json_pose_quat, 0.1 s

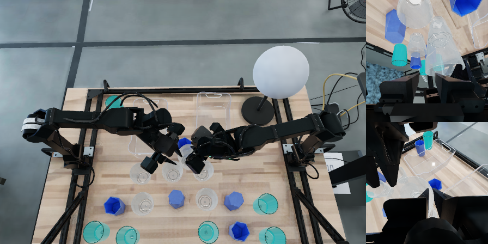R 2 -19 210, 32 58 -75, 82 -57 -9, 7. L -50 45 238, -37 -61 -71, 81 -58 8, 29. Camera -285 20 1018, 43 0 -90, -1 -100 -1
{"right": {"position": [0.002, -0.019, 0.210], "rotation": [0.200, -0.837, -0.418, -0.292], "gripper": 0.007}, "left": {"position": [-0.050, 0.045, 0.238], "rotation": [0.207, 0.829, 0.407, -0.322], "gripper": 0.029}}

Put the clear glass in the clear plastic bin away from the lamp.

{"right": {"position": [0.002, -0.019, 0.212], "rotation": [0.202, -0.836, -0.417, -0.293], "gripper": 0.000}, "left": {"position": [-0.055, 0.038, 0.234], "rotation": [0.208, 0.830, 0.406, -0.322], "gripper": 0.028}}
